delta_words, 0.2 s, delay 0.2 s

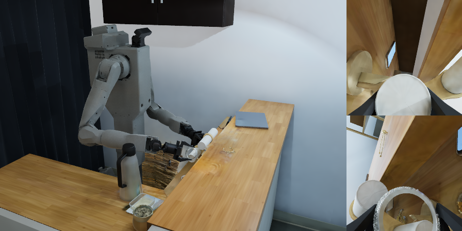R 101 780 1524, 96 26 6, -22 90 -38, 67. L 194 844 1768, 48 13 -86, 15 -99 -7, 50. Base. Head 0 40. Camera 960, 0 34 94, 100 0 0

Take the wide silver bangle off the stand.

R right 24 up 46 near 22 tipnear 24 ccw 6 tipleft 4 close 5 L right 0 tipaway 0 close 4 B500500500
